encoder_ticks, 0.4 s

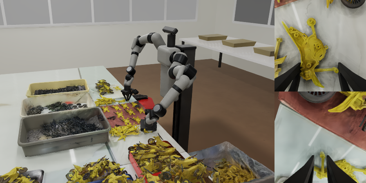R joints -57 71 -98 -117 -26 17 -43, 257 -237 10, 0 0 -100, 86 51 0, 19. L joints 51 122 27 -103 29 -37 -53, 293 328 9, -17 -51 -84, -95 32 0, 55. Camera 854 1709 825, -31 -89 -34, -94 33 0
1403,2861,930,721,1754,2240,1564,19,2623,3433,2355,878,2380,1624,1446,55

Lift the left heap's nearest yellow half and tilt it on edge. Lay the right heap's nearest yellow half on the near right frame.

1356,2897,922,676,1764,2231,1533,21,2623,3433,2355,878,2380,1624,1446,41
